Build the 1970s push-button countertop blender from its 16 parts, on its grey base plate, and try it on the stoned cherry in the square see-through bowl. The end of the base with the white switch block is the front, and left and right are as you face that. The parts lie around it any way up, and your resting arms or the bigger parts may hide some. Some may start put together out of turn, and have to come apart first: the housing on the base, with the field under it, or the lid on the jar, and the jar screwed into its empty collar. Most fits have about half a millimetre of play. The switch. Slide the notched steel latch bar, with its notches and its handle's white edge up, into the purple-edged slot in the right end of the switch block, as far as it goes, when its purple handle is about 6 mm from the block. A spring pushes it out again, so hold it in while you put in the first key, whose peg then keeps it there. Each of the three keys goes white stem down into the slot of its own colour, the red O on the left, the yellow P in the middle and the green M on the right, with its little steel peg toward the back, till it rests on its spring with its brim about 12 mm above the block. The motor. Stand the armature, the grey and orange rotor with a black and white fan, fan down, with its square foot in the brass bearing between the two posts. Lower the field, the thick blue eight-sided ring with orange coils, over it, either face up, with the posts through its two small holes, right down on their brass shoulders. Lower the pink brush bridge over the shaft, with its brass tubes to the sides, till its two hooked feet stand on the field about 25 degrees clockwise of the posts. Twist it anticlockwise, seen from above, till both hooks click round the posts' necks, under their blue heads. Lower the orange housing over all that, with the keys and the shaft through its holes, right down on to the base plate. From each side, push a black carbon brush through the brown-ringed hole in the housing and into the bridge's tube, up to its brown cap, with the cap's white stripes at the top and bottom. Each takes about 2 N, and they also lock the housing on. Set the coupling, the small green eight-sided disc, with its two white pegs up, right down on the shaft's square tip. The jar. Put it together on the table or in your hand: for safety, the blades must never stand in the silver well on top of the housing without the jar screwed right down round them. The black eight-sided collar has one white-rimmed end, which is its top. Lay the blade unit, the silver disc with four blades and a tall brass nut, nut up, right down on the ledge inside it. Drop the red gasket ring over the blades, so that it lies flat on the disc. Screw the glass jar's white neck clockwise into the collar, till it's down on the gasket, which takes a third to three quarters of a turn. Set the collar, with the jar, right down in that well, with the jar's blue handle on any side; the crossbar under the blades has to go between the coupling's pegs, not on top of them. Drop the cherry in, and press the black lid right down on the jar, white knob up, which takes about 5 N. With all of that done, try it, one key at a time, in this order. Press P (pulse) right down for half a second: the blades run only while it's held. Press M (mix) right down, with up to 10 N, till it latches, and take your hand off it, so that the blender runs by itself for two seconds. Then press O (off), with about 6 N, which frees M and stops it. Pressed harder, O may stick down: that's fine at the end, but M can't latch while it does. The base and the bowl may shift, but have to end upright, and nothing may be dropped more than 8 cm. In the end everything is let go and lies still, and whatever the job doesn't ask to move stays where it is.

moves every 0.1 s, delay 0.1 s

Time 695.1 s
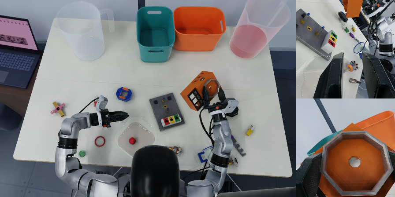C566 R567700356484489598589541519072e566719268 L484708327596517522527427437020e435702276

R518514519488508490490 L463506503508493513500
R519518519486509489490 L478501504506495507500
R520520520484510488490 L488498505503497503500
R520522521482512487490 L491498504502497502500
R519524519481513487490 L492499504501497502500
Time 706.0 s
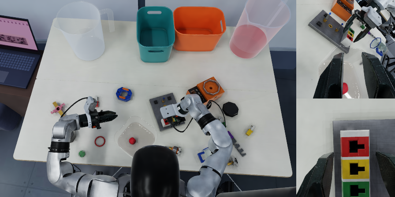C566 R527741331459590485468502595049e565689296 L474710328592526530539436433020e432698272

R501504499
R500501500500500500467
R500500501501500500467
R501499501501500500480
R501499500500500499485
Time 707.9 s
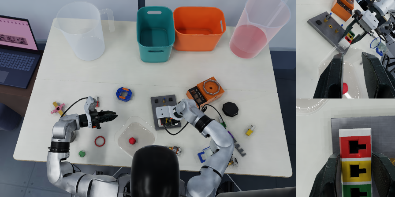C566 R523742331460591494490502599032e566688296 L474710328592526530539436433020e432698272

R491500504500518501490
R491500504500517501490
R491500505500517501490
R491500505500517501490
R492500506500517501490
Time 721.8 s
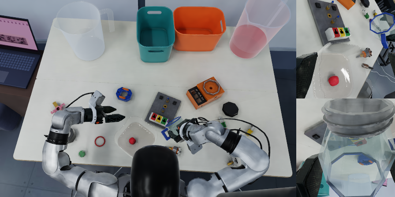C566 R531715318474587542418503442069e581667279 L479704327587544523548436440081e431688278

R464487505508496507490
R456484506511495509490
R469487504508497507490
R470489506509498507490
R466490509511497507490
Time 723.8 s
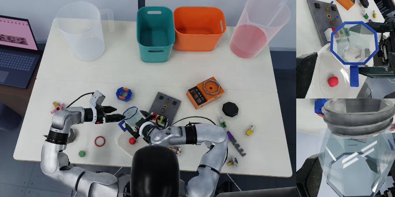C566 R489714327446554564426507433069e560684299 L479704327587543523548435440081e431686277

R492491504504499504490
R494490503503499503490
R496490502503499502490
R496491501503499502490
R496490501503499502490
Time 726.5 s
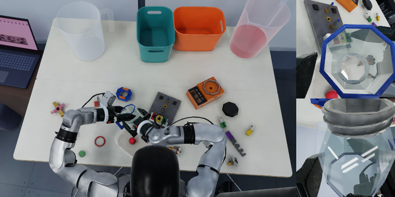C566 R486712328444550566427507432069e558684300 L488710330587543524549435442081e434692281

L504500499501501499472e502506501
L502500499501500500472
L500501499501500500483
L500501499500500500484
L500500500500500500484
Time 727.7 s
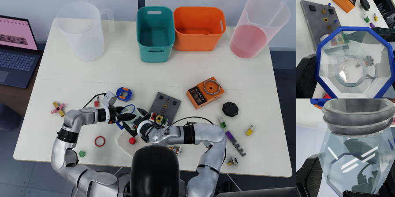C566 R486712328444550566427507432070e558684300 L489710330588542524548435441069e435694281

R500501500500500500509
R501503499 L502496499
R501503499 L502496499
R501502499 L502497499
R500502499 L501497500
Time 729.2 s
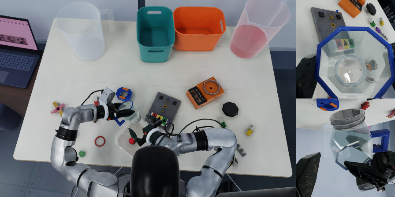C566 R495705319445551566422496438080e567683296 L486706334583546531555438444069e435691283

R509499499487511510500 L470501519498484511490
R512500501485514512500 L462501523500482513490
R512499502485514513500e508514493 L460504521500481513490
R509499502490510508500e505511495 L472508513499487509490
R509498502490509508500 L471509512500487509490
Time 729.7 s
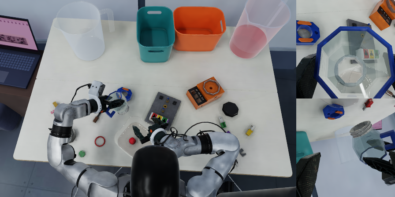C566 R499706319448554566415473455080e570686293 L474706343566557549575449458069e434687283

R512497503489511509500 L466509513502486511490
R510500502490509508500 L469509510501488510490
R510499502490510508494 L467511510501487510490
R513499503489511509494 L462513511502485511490
R512500503491510508500 L466512509502486510490
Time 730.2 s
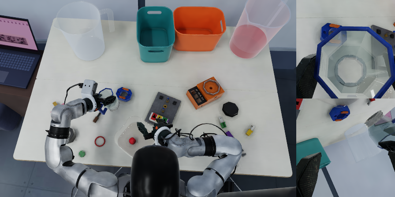C566 R504705320451556566414458472077e573689291 L463709347550563559586459470069e433687282

R513499503491510508500 L465510509502486511490e499507496
R514499503490511509500 L462511509503485512490e500508497
R513500503490510508500 L466511508502487511490
R513499503490510509495 L464513508502486511490
R516499504490511510495 L463514509502486511490
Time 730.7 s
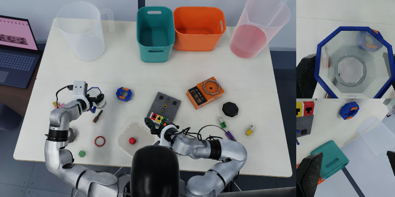C566 R510704322454559567417445492074e577690287 L450714351529566569595473486069e432689280

R514500504491510508500e508506490 L465514507501487510490
R515499504491510509500e507506489 L464515507501486511490
R517498504490511510500 L462519507500485512490
R517499505492511508500 L465518505500486511490
R517498505491511509495 L464519505499486511490
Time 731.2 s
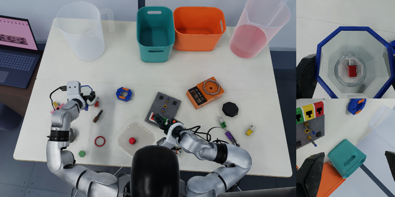C566 R517704323457561566426434513071e580691281 L438719355507566575599485504069e433692280

R521500505490513511495 L463522506499485512490
R517501503492510508500 L470518504499488510490
R518500504492511509500 L477516503499492508490
R522499505490513511500e507504484 L482516502499494507490
R529501505488516513495e509505479 L486519500499496506490
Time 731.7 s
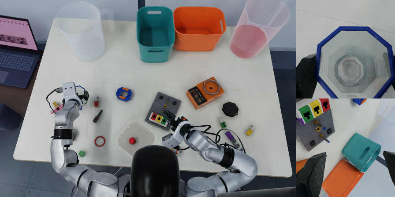C566 R527704324460564566440427535066e584691274 L427728358488566575598495520069e435695281

R529499506489516514495 L491515499499498504490
R531499505489516514495 L493512498499499504490
R531499505489517514500 L495512498499499503490
R532499504490517514500 L495508498499499503490
R532500504490517514500 L495505498499499503490
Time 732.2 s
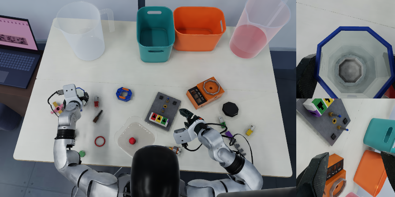C566 R539705325462567564465426557060e587693266 L426732359487565575598495521069e436697282

R533502503490517514495 L494503497498500504490
R532502502490517515495 L495503497498500504490
R533504500490516515495 L495503497498500504490
R534505499489516515500 L494503497498499503490
R534506498489516514500 L495503498498499503490
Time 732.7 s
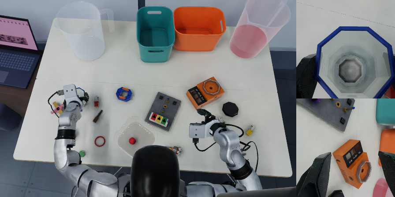C566 R553707326464568564498431572054e587696258 L426732359486565575598496521069e436697282

R533507497489516514500 L497502498
R533510496489516514495 L498502498
R533511495489516515495 L499502498
R532513494489516515495 L499502498
R532514493489517515500 L499502499
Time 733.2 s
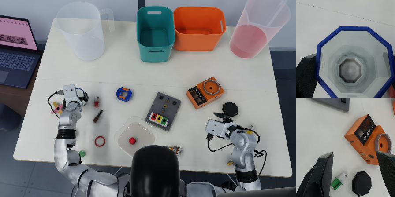C566 R568711324465569563530445578049e586700253 L426732359485565575598498522069e436697282

R531516493489517514500e502496489 L500502499
R531517492489516514500e502494490 L500502499
R530518492489516514500
R529518493490516514500
R529522491489517514500
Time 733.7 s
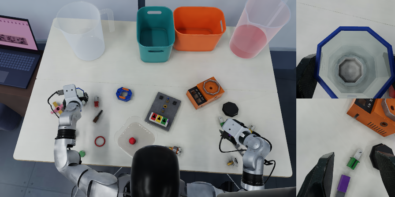C566 R581718321466571561559465573048e586700250 L425732359485565575598498522069e436697282

R528525490488517514500
R526527490488516513500
R522526491489514511500
R516522492491511509500e502495500
R512519494493509507500e502495500
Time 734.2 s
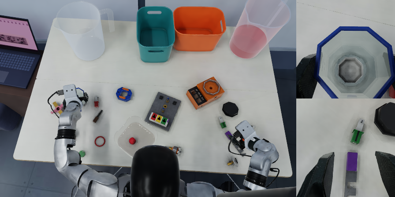C566 R593728317468574559580488559048e585701250 L425732359485565575598498522069e436697282

R508516495494507505500
R506513497496505504500
R505510498497504503500
R504509498497503503500
R503508498497502503500
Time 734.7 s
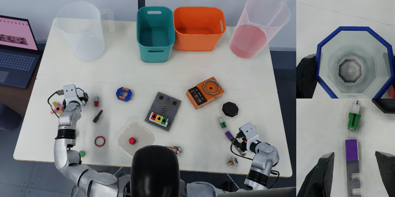C566 R597735315469576557586498550048e586700251 L425732359485565575598498522069e436697282

R503508498497502502500
R503508498497503502500
R503507498498502502500
R502505498
R501503498
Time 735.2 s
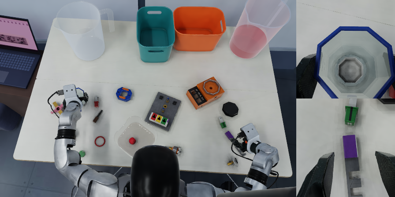C566 R598738315468576556588502547048e585701252 L425732359485565575598498522069e436697282

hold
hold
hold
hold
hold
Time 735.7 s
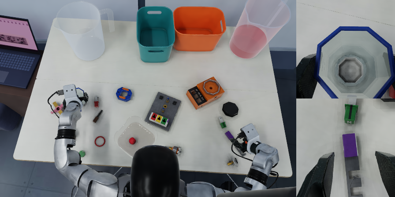C566 R599738315468577556588502547048e585701252 L425732359485565575598498522069e436697282

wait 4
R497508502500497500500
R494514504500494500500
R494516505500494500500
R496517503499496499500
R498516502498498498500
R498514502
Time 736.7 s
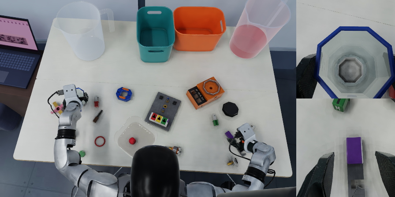C566 R596742317464576554585503553048e585703254 L425732359485565575598498522069e436697282

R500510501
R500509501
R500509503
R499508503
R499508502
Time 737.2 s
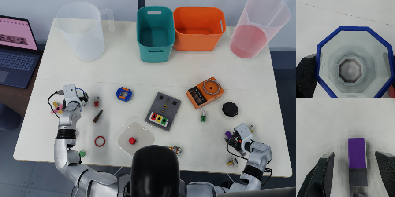C566 R595746318464576554584503553048e584704256 L425732359485565575598498522069e436697282

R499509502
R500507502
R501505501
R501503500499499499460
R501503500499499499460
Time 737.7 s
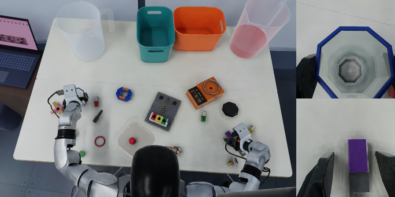C566 R595748318464576554585503553041e583705257 L425732359485565575598498522069e436697282

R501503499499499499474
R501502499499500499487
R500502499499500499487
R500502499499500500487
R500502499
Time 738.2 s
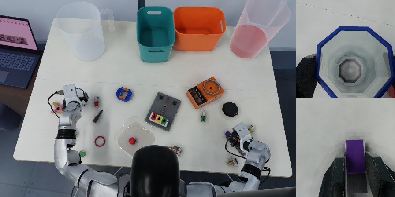C566 R595748318464577553584502554021e583705257 L425732359485565575598498522069e436697282

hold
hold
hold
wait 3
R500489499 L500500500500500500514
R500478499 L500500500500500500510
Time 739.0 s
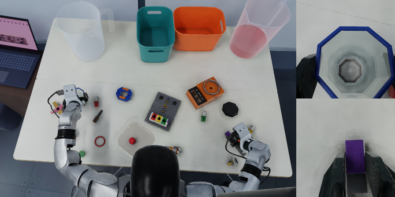C566 R595748318464577553584502554021e583705257 L425733358484565574598499522070e436697282

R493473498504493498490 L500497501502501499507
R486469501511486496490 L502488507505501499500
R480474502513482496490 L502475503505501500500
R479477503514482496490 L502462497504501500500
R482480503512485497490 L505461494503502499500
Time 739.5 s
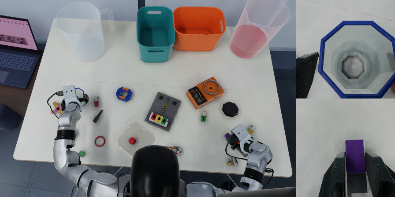C566 R592742315463578551577495564021e584703252 L425731357483566573597500522078e436697281

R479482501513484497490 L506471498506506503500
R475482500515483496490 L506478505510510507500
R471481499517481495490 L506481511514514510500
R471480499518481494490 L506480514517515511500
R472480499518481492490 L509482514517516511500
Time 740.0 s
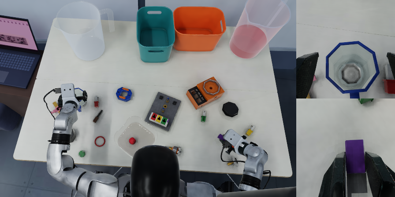C566 R583739313456572553559479578021e583704246 L426721358488555582599505511078e432694277

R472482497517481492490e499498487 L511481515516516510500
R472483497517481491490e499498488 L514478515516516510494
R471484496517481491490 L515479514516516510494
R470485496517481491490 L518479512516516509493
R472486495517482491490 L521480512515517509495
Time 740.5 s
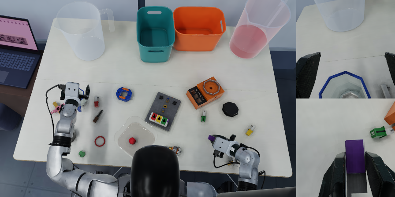C566 R571735312450567555534456583021e582705241 L433713364504533594598518489073e432695275

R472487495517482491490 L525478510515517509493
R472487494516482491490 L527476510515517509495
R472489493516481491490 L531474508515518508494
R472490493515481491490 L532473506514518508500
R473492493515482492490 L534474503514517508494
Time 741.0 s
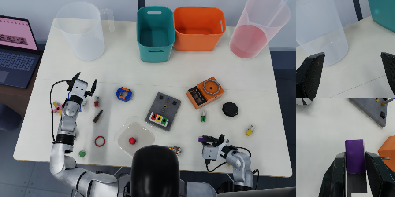C566 R559731309444561556503434575021e580707238 L446702368529512595588535469063e434697278

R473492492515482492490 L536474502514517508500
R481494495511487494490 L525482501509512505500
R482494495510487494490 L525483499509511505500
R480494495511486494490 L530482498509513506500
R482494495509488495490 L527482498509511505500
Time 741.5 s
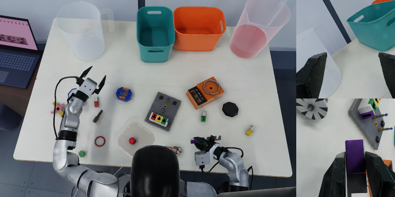C566 R551730308441560554483425564021e579708238 L457694368545501589578547460059e436697281

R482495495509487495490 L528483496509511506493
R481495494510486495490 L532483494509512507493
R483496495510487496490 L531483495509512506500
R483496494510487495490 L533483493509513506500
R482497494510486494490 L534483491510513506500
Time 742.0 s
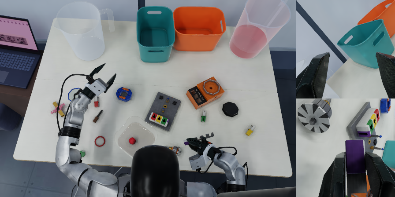C566 R545729307437558551466420550021e578710240 L470687366560494580566560455053e437696284

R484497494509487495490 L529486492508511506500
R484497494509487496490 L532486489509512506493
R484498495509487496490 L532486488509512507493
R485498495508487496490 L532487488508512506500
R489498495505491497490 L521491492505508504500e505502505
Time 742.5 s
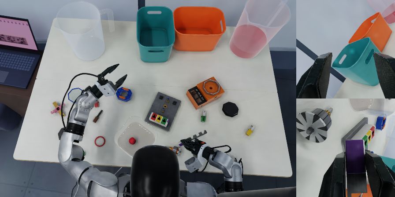C566 R539729305433558547452418532021e577711242 L482682362573492568551572453047e439696287

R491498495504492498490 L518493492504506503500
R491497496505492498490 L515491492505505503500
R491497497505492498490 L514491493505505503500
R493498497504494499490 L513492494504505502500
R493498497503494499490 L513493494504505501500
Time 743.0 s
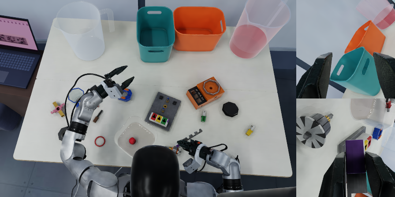C566 R536730305432559544445419522021e577712244 L489680359579492561543578454047e440696288

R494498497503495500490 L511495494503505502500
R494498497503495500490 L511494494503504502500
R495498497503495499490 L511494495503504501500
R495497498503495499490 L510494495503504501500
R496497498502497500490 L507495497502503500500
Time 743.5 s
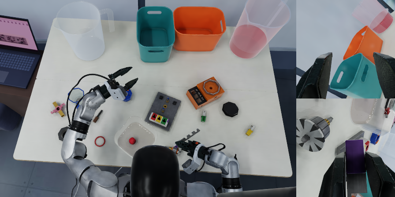C566 R534730304431559542442420516021e577713246 L493679356582492556538581455047e441695289

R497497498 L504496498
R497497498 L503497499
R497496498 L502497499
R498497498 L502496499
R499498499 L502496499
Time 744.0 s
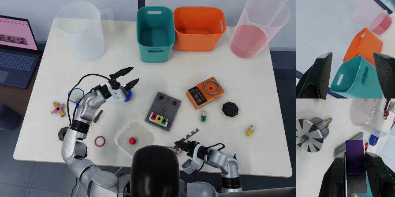C566 R533730304431559542441420515021e577713246 L494678356583492555537582456047e441695289

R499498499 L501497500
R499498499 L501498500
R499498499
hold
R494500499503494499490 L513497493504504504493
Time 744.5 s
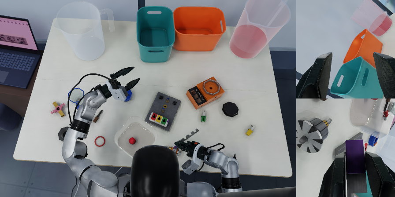C566 R533729304430558541441420514021e577713246 L494678356583492555537581456047e442695290

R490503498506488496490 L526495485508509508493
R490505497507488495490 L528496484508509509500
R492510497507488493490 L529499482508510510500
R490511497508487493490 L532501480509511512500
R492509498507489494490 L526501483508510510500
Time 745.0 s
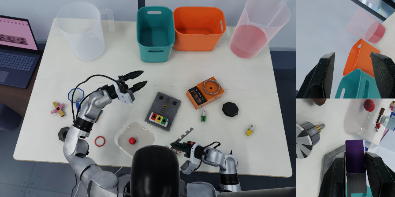C566 R528729303425557535438422494021e576715250 L505675349591495542522590462040e443694292

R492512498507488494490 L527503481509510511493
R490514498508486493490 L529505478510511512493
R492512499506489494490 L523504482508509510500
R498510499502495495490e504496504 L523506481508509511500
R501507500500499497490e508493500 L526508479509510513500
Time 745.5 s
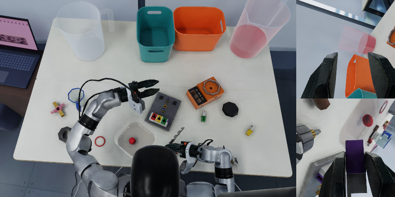C566 R524732302423558528436427477021e573717255 L515675341596503529506596471034e446692295

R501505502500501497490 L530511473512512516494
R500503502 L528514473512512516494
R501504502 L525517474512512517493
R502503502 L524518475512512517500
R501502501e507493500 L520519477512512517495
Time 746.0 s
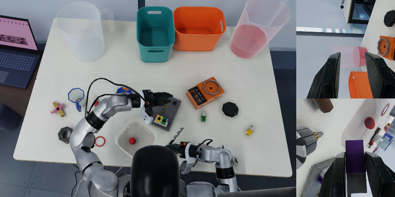C566 R524733302425560527435428477021e575715255 L526679330597520514481598490027e449689298

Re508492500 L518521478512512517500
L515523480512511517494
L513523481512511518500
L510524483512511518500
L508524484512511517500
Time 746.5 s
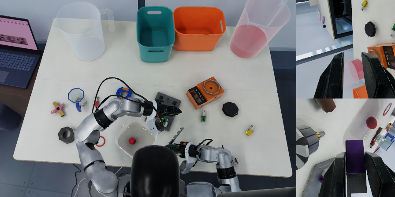C566 R524733302425560528434428477021e577714255 L533687320591542502458590514019e454686301

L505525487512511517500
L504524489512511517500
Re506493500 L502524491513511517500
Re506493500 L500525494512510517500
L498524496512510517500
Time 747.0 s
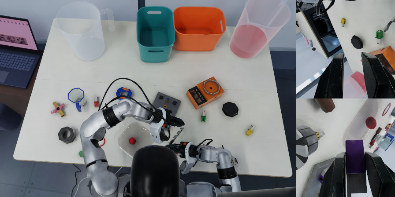C566 R524733302425560528434428477021e578713255 L536697313578563496444572540019e460682304

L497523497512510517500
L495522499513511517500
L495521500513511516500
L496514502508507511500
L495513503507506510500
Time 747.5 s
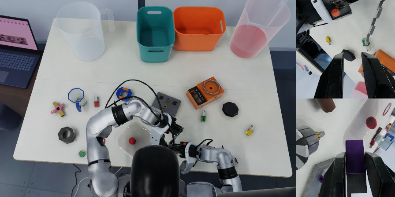C566 R524733302425560528434428477021e578712254 L535705310561579498439549562019e465678305

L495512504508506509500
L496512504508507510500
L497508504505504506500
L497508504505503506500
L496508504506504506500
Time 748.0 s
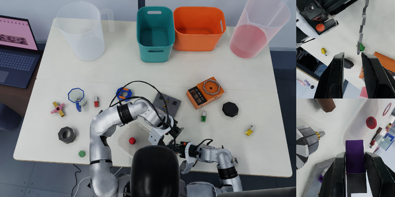C566 R524733302425560528434428477021e578712254 L533709311552586500441535572019e469676306

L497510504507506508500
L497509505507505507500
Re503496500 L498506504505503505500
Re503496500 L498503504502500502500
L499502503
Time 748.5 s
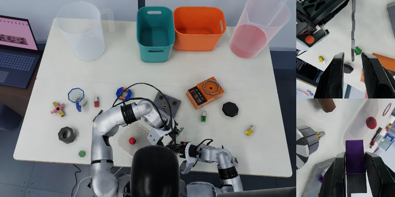C566 R524733302425560528434428477021e579712254 L532712311545589504444524579019e471676306

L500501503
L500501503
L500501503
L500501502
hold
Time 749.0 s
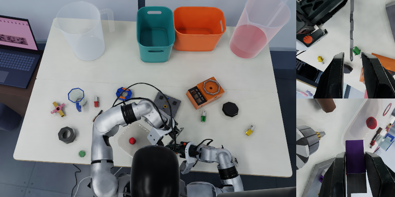C566 R524733302425560528434428477021e579711254 L532712312544590505444524579019e472676306

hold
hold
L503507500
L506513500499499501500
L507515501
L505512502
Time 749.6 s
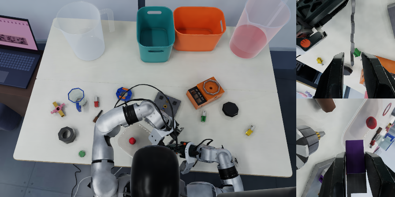C566 R524733302425560528434428477021e579711254 L534715312544590505443524579019e473677306

L504510502
L504508501
L504508500
L503507500
L503507500
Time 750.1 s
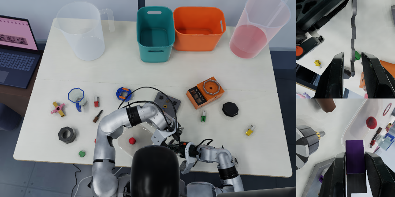C566 R524733302425560528434428477021e579711254 L536719312543590505443523578019e475680306

L503508500
L502506500
L500503500
hold
L500501499499500500480
